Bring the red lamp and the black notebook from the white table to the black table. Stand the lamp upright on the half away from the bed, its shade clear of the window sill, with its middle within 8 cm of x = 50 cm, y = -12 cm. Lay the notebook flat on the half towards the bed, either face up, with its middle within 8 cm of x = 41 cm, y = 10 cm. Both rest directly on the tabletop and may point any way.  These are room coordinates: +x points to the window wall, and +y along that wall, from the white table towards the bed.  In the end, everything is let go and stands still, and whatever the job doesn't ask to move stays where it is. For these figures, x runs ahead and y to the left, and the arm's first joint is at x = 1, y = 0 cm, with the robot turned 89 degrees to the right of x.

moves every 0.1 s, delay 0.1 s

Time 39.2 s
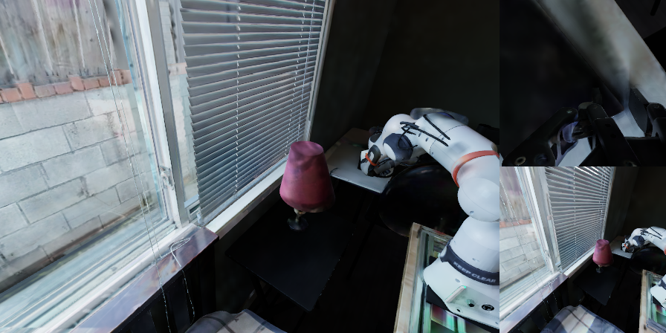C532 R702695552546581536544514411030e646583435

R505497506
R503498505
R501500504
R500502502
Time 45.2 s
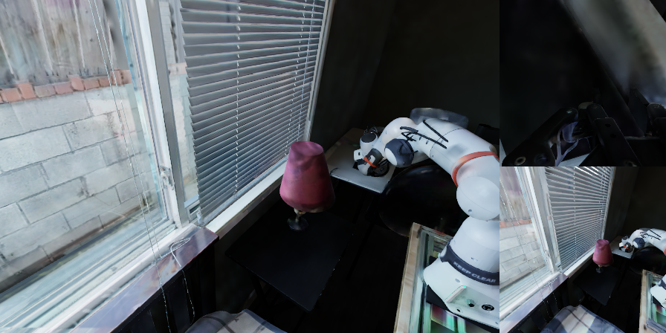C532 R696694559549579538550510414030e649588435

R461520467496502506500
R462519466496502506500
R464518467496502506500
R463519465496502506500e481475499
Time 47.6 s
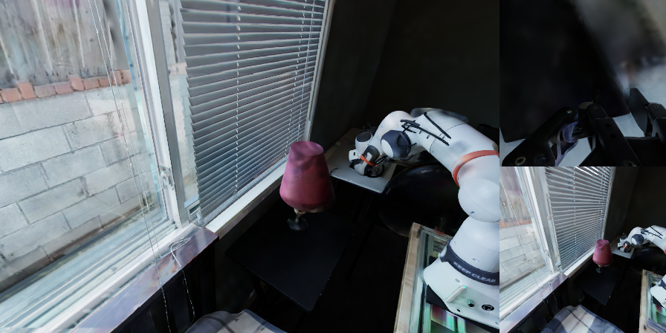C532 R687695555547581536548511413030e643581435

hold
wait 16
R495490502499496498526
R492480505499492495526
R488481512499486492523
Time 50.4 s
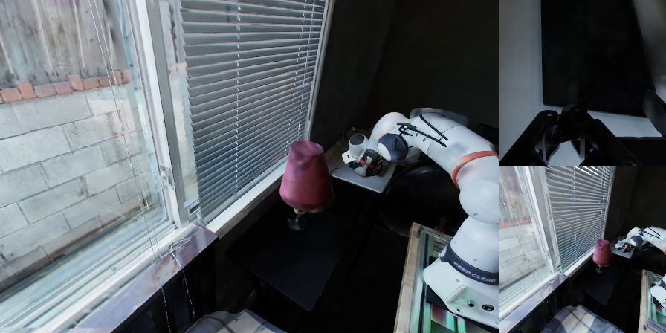C532 R678691563547573549576495436056e640584435

R485497531502476487500
R487497528502479488500
R490497523503484491500
R492497521503485493500
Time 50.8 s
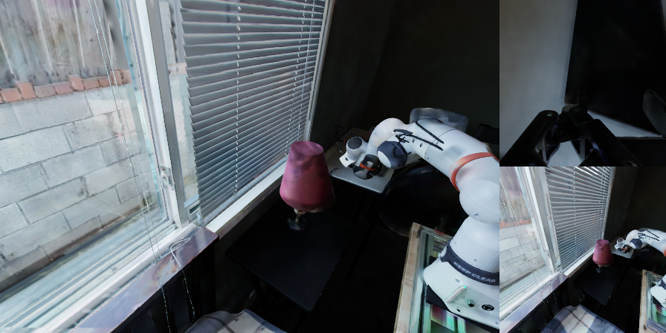C532 R674691568545569557586485450056e641589434

R493497520503486493500e515519499
R492496520502485493500
R492496520503486494500
R491497519503487495500
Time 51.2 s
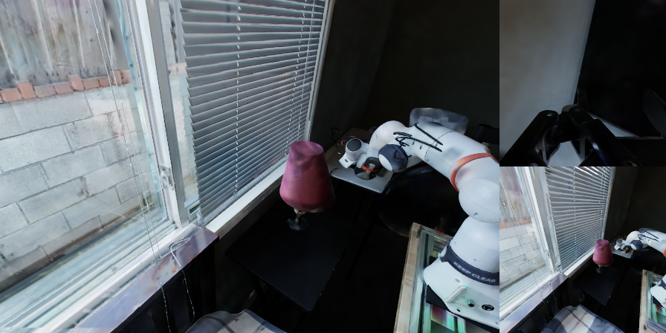C532 R673690571543566561589480459056e643592434

R490499516502489496500
R490501512502490497500
R491501510502492498500
R493501508502493498500
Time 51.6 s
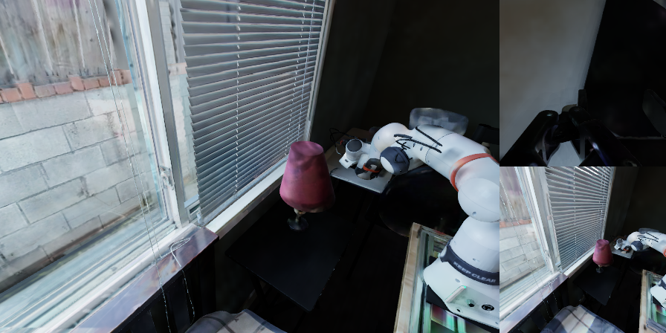C532 R672690574542565563590478463056e645594434

R493500508502493499500
R494499508502494499500
R496499506501495499500
R498500504501496499500
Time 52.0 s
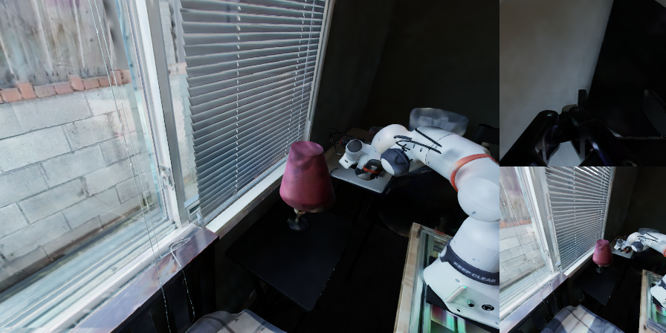C532 R671690575540564565591478466056e646596434

R499500502
hold
hold
hold
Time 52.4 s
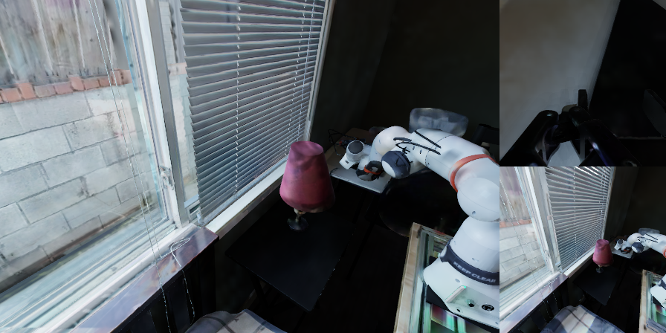C532 R670690576538563567592477469056e647598433

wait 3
R501504501
R501508503
R502511503
R502514501
R503512500
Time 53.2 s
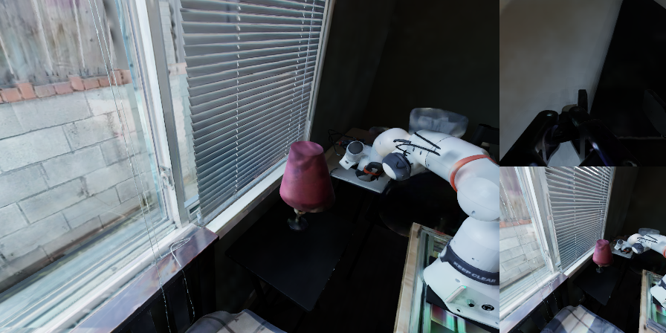C532 R670691576538563568592477469056e649600433

R503509499
R505506497498503499500
R506503495498503499500
R507502490496504499500
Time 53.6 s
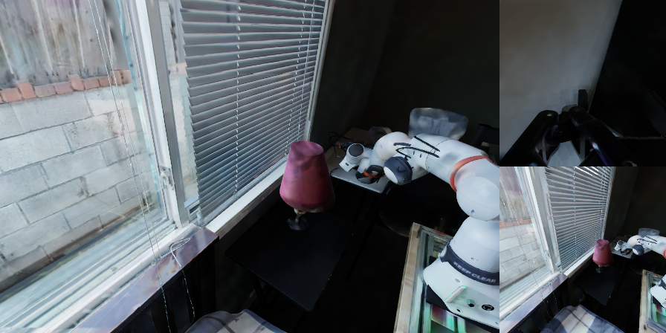C532 R671694576538563568593477470056e650603432

R509501485494505499500
R512501479491506498500
R514501473488507498500
R515501468486508498500e487452509
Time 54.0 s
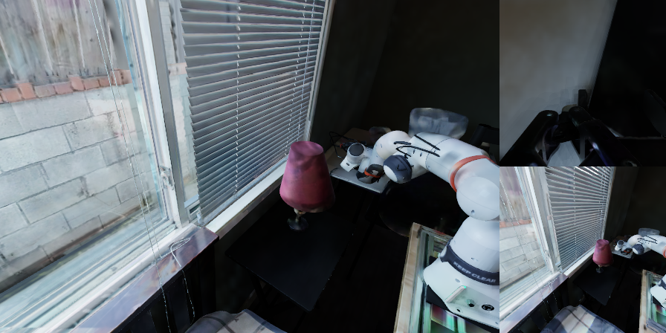C532 R673694575539564566592476468056e650601433

R516501463484508498500
R516501460483508499500
R517501458483507499500
R518501457482507500500
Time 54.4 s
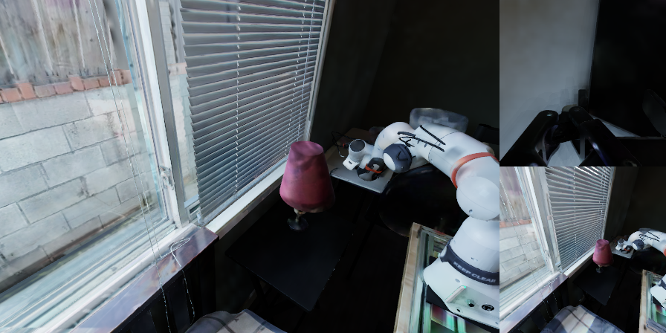C532 R678694569544570557589472465056e649593434

R519501456482507500500
R519502456482506502500
R519502457482506503500
R519501458484506502500
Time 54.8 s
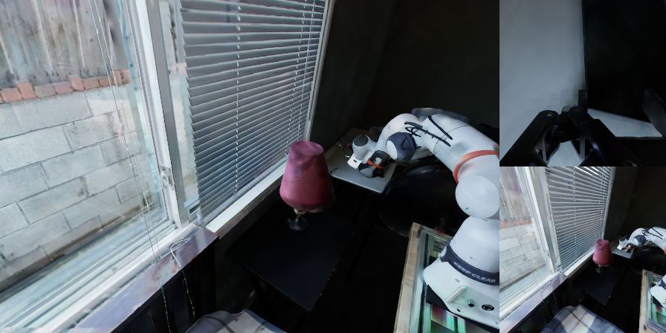C532 R685694562547576545587468464056e650585435

R519501458486506500500
R510501465489505500500
R507501468490504499500
R506501469491504499500
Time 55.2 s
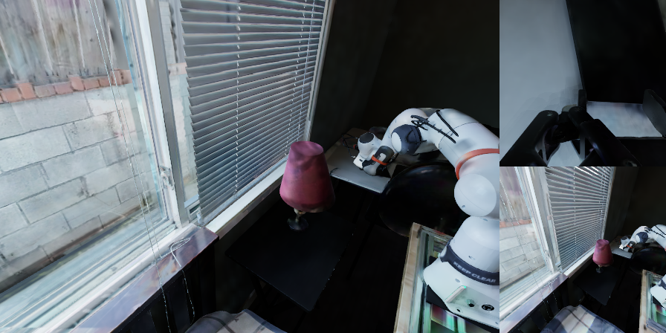C532 R693694556549579537586465463056e653580436

R503501473492504499500
R500496475493503500500
R498491478493503500500
R496484480494502500500
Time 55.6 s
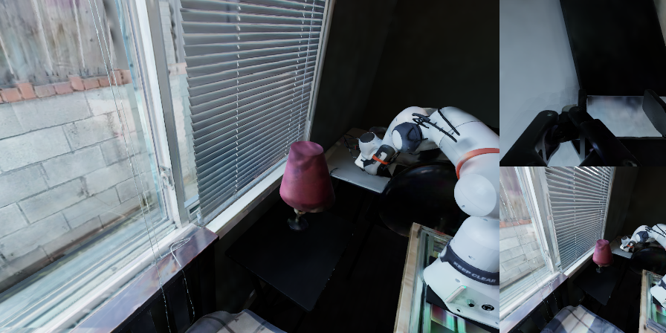C532 R695694553550579534585463462056e653578436

R493478483494502500500
R492481483495501500500
R491487483494501501500e498472498
R490493482494501501500e498477498
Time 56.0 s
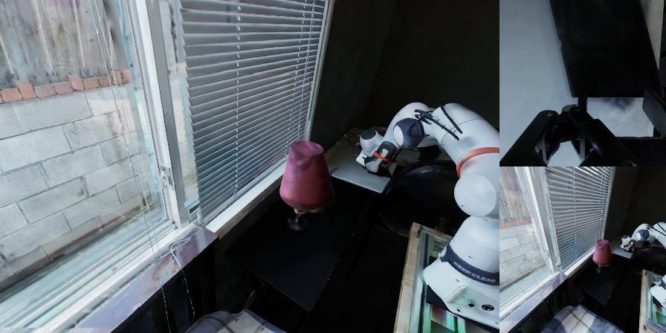C532 R696689553551579534584463462056e653574436

R490497482494501501500
R492498483495501500500
R493498484495501500500
R495497486496501500500
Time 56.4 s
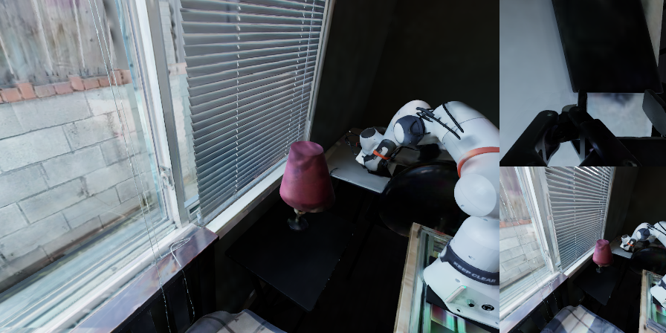C532 R694688552550580532585463462056e652572435

R497498488497500500500
R499500491
R502502494
R502503497
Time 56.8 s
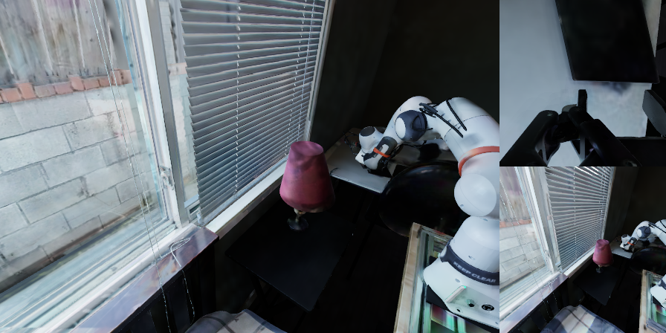C532 R693687549550581530585461463056e652569435

R501503500
R501502503
R501501504
R500500504
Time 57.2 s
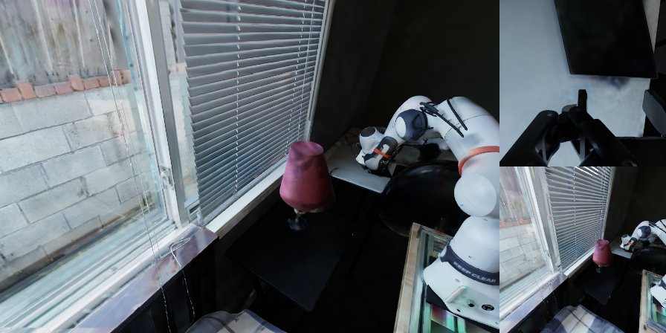C532 R693688548550581529584461463056e652568435

R500500504
R500500504
R500500504
R500500504
R500500504
R500501504
R500501503
R501502502
R501502502
R501503501
R500503501
R500503501
R500502501
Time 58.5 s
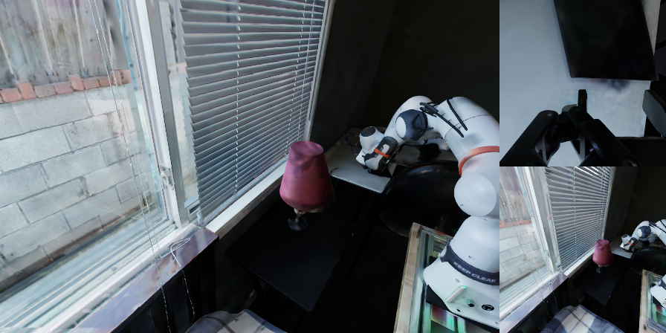C532 R693688549550581530585462463056e652568435

hold
hold
hold
hold
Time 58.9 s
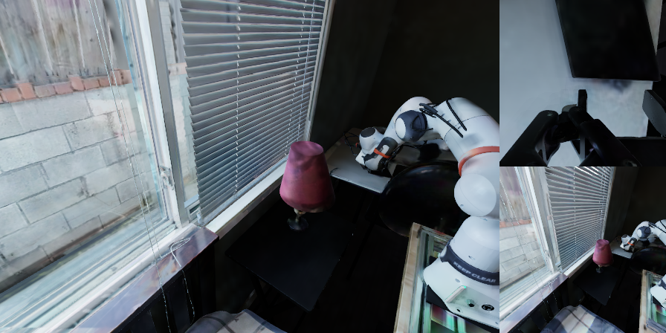C532 R693688549550581530585462463056e652570435

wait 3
R499500515504498497500
R498500530509496495500
R497500537511496494500
R496505544513495493500
R495508549514494492500
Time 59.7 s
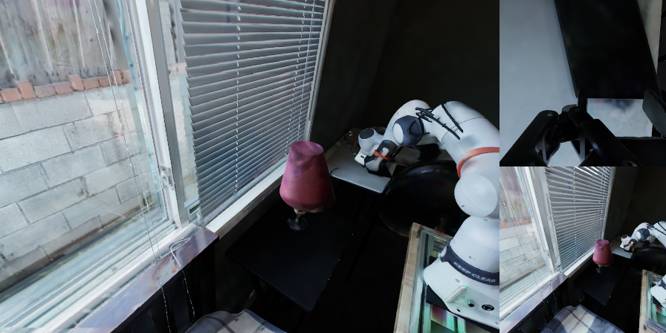C532 R693687555552577537584461462056e652574435

R496507542512495493500
R498513531509496495500
R500517521506497497500
R502516514504499498500
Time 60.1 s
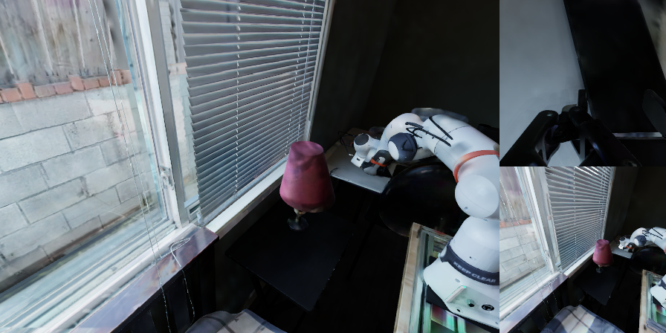C532 R692690565554570546584460462056e652587435

R504514509
R509509501502503500500
R513507492500506500500
R517507483499511500500
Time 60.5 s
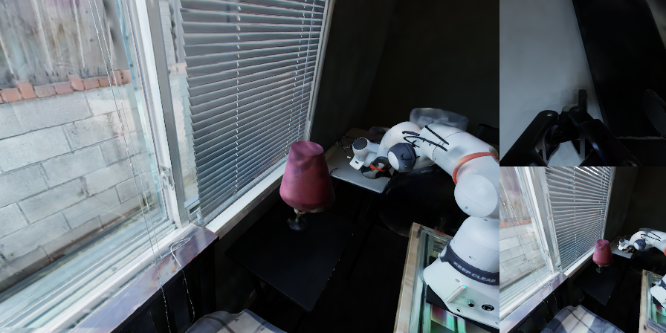C532 R692693567554568550584461462056e654595434

R520507476498514500500
R522507470498516500500
R523507466497516500500
R522506462495517500500e494475504
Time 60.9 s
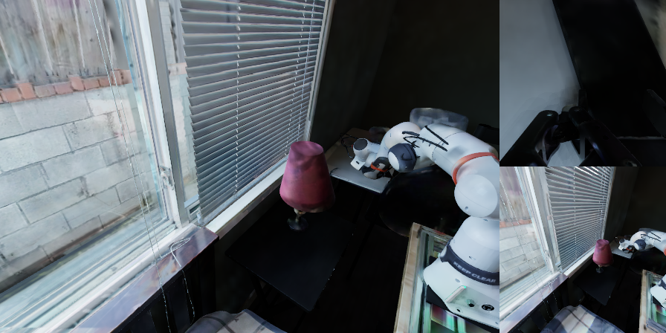C532 R696693566558567547581463454056e654594434

R522506459494517500500e494474504
R520506460494516500500
R517507463494514501500
R513506467494512501500
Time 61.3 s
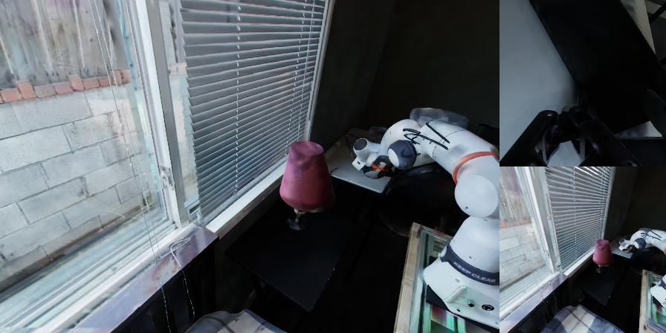C532 R701693561563566540575463445056e653592435

R509505470494510501500
R505499473494508501500
R503492476494507501500
R502475478495505501500
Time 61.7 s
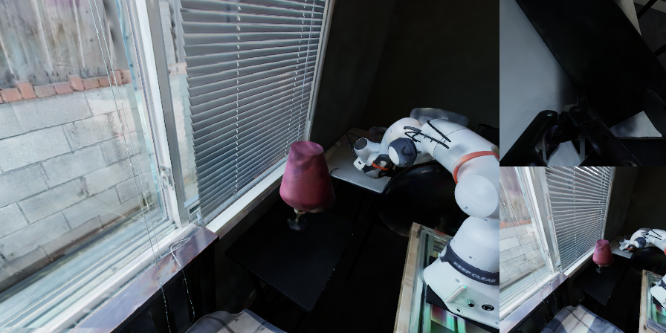C532 R703693558565567537572463441056e653589435

R501458480496504501500
R500443482496502501500
R499434483497501502500
R497450482497501502500
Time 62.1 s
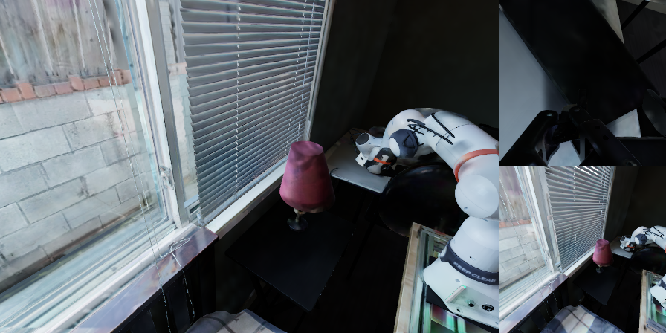C532 R705684558566567535571462440056e651581436

R496469479496501502500
R495488478495500502500
R495498480495500501500
R496500483495500501500
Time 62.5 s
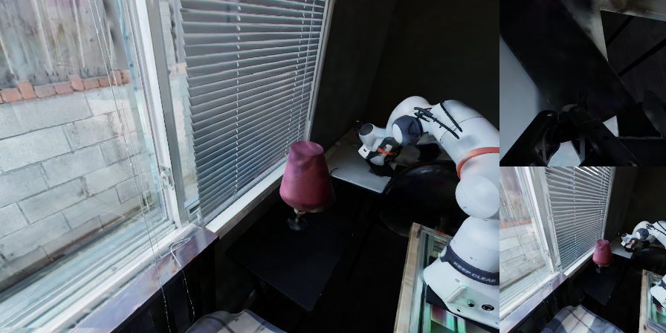C532 R705674557565567535570463439056e650571435

R497498486496500501500
R498496488497500501500
R500498488497500501500
R501502489
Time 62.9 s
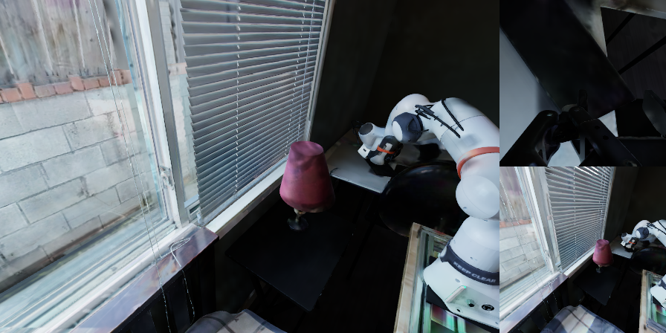C532 R704673555565568535571463440056e649568435

R502505491
R501506495
R500505499
R500502502
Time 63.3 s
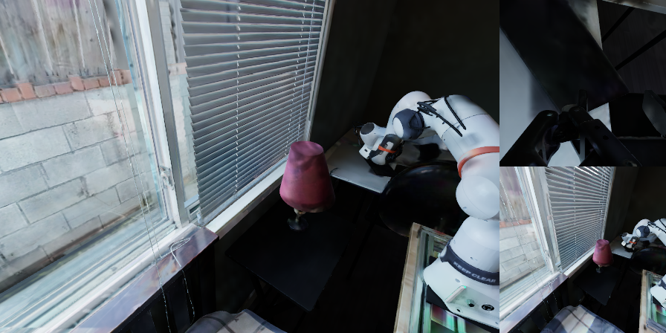C532 R704673552565569533571461441056e649566434

R500501504
R500500504
R500500504
R500500504
R500500504
R500500504
R500501503
R500502502
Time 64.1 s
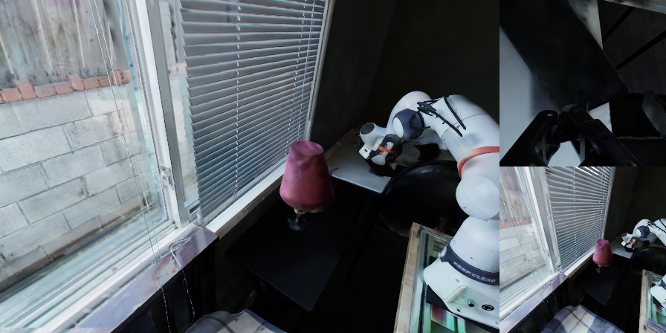C532 R704673552564569533571462441056e649566434

R501503501
R501503501
R501503501
R502502501
R502502501
R502501500
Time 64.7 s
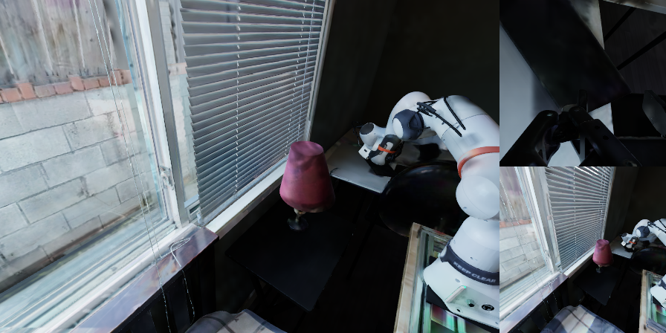C532 R704673553564569533571462441056e649566435

hold
hold
hold
hold
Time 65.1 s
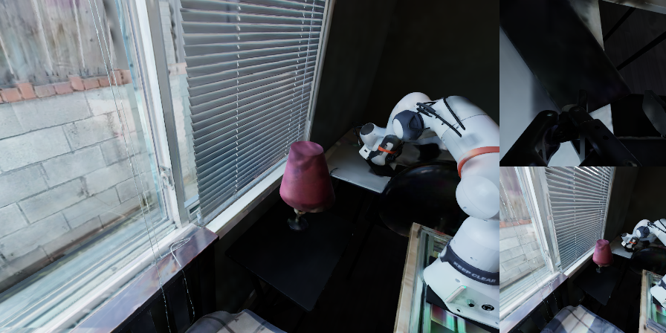C532 R704674553565569533571462441056e649567435

hold
Re500500500
R500501499501503501500e500500500
R500502498502505503500e500501500
R501504496504509505500e499501500
R502505495507512507500e499502500
R503506494509515509500e499502500
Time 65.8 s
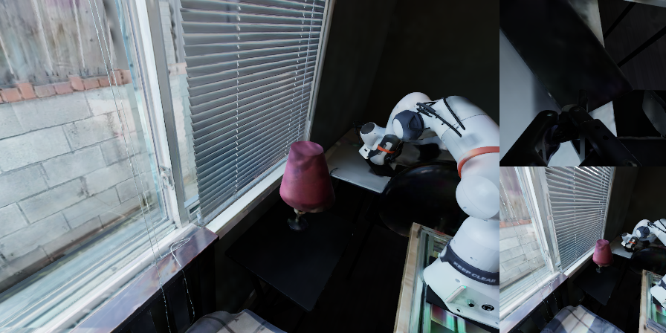C532 R704674552563571532570466437056e649567435

R504507494511519511500e499503500
R505508493512522512500e499503500
R505508493514524513500e498504501
R505508493515527514500e498504501
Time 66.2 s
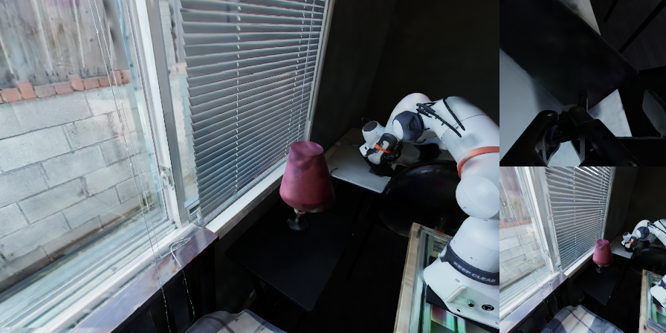C532 R704677550559576527560480423056e649567435

R505509493517530515500e498505501
R505509494518532516500e497505501
R505508494519534516500e497506501
R505508495520537517500e496506501
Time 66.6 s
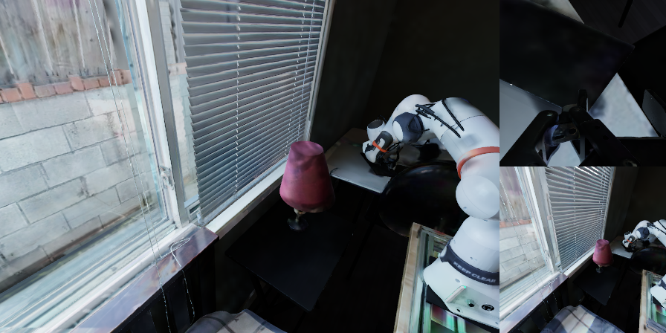C532 R705681547553582521536502407056e650568435

R504507497521539517500e496506501
R504507498522541517500e495507501
R503506499522542517500e494507501
R504505500522544518500e494507501
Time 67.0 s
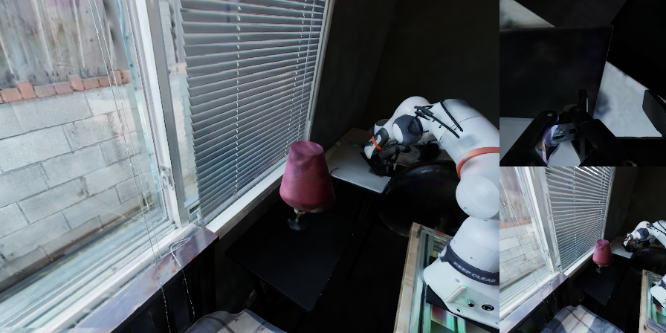C532 R706684545543589518494523403056e650570435

R505504501523545518500e494507501
R507503503523547518500e494507501
R508502503523548518500e494507500
R509500503522549519500e494507500
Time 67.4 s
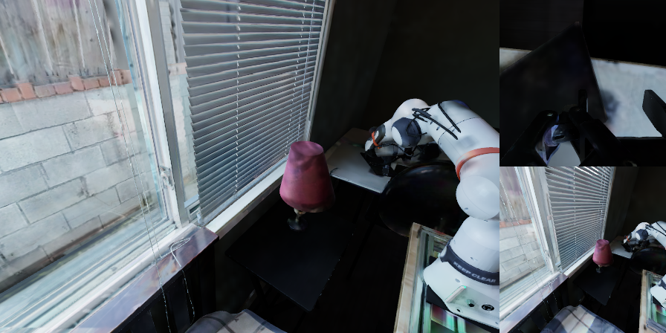C532 R706687544530593520446534423056e650571435

R510499504522550519500e494507500
R512497505521550519500e494506500
R513496505520551520500e494506500
R514495505520551520500e494506500
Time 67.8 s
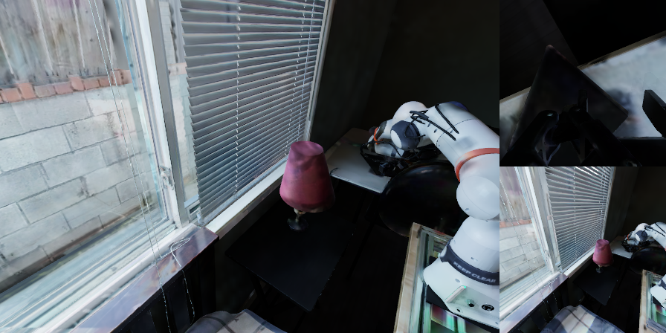C532 R707689545519595527410527467056e650573435

R516494506520550520500e494506500
R517493506519549520500e494506500
R518492505518549520500e494506500
R520491505518548520500e493506500
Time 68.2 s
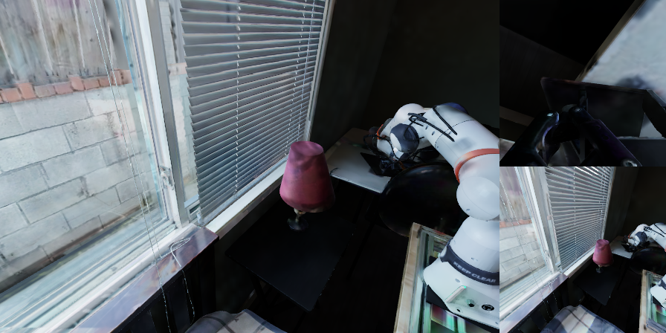C532 R709689546510592537402503519056e650575436

R521490505517547520500e493506500
R521489504517545520500e493506500
R522489503516544519500e493505500
R522488502515542519500e493505500
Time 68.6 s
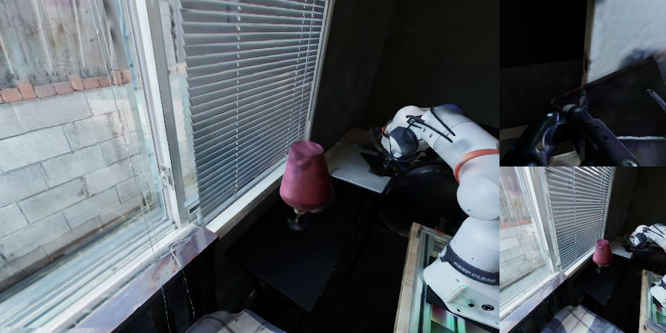C532 R712688548507587549423473558056e649576436

R522488501514540519500e493505500
R522488500514538518500e493504500
R522488499513535517500e494504500
R522488498513533516500e494504500
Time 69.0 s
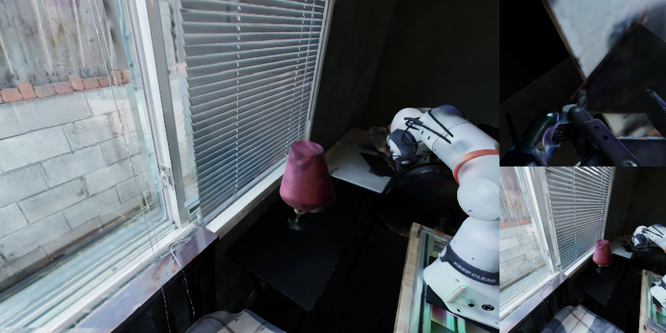C532 R716686549507580559458449575056e649578436

R522488498511531515500e494503500
R521489497510529514500e494503500
R520489497509526512500e494503500
R518489496508523511500e493502500
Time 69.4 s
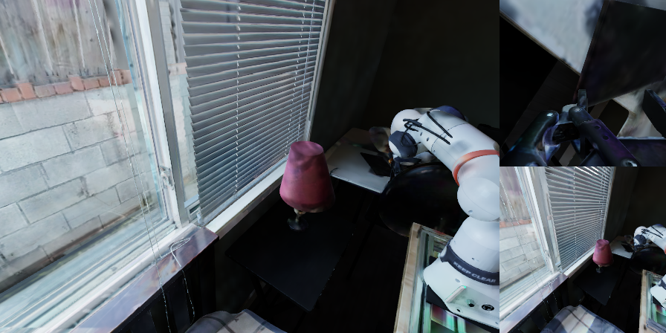C532 R720685549510574566491435575056e649579436

R517490496507520509500e493502500
R515490496505517507500e494501500
R514491496504514504500e494501500
R513491496502510502500e494500500
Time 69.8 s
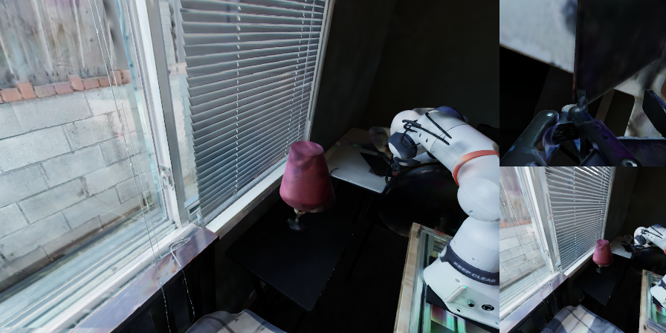C532 R722684550512570570511429570056e649579436

R512492496501508500500e494500500
R511492496500506498500
R510492496499505498500
R510492496499504497500
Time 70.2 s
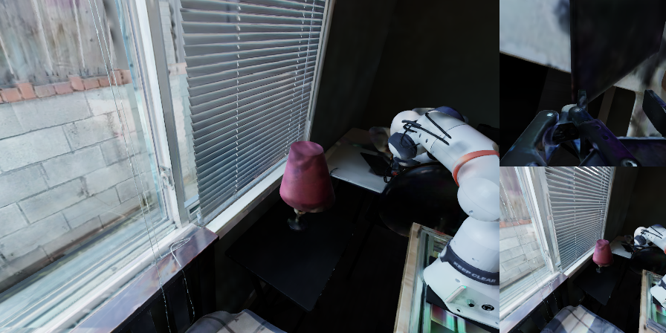C532 R722684550513569571516428568056e649580436

R510492496499504497500
R508494496499503498500
R504497496
R502499496
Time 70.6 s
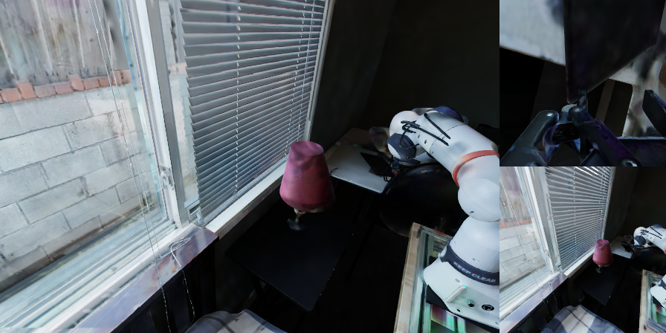C532 R724682549516569570517428567056e648580436

R501501496
R501501496
R500501497
R499500498
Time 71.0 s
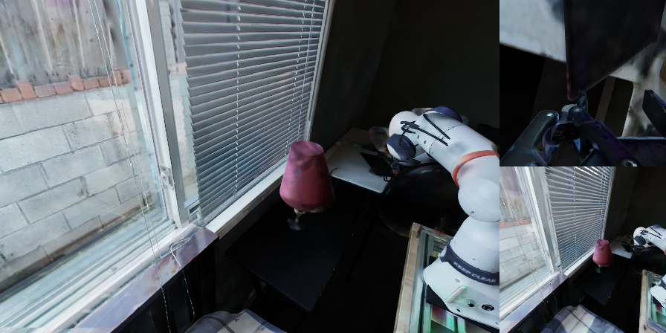C532 R725682549517570570517428567056e648580436

hold
R498499500
R499498500
hold
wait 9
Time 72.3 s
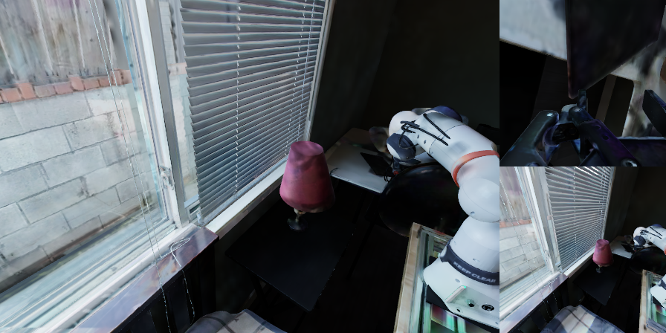C532 R725682548517570570517428568056e648580436

hold
hold
hold
R499513501502500499516
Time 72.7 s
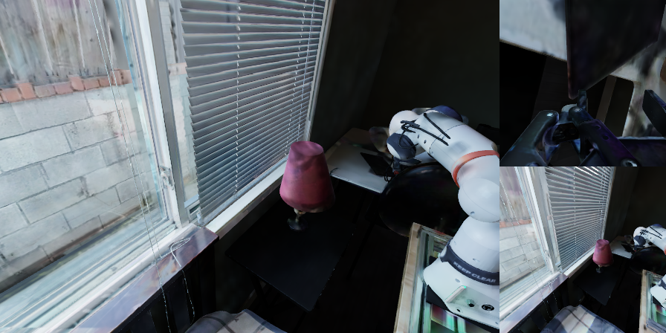C532 R725682548517570570517428568056e647579436

R499525501503500499516
R501533503504500498500
R504537505505500497494
R505533508505500497489
